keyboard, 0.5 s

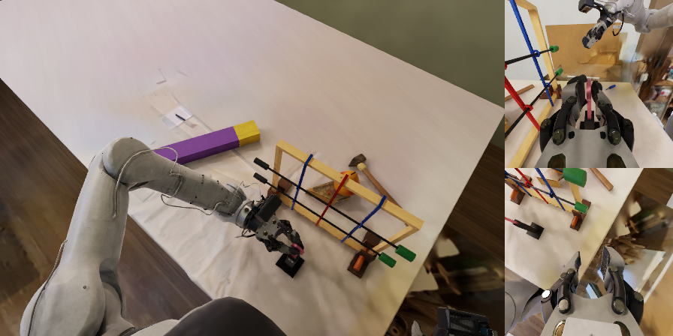R 359 656 -3, 14 70 70, 98 0 -20, 38. L 116 700 171, 78 -18 -60, -61 0 -79, 8. Camera 868, 0 86 50, 100 0 0

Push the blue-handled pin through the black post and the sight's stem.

R> a12 f9 s6 k5 q1 j1 x8 L> x8
